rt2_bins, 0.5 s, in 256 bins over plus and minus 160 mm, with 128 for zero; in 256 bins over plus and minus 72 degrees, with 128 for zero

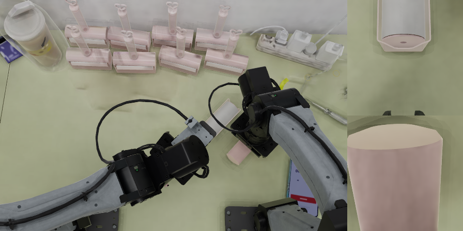R 191 -188 58, -5 -4 -100, -69 -72 6, 36. L 165 -38 94, 42 -39 -82, -68 -74 1, 13. Camera 46 -4 812, 26 1 -96, 2 -100 0

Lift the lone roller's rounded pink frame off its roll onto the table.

0 127 128 128 128 128 128 176 128 129 127 128 128 129 222
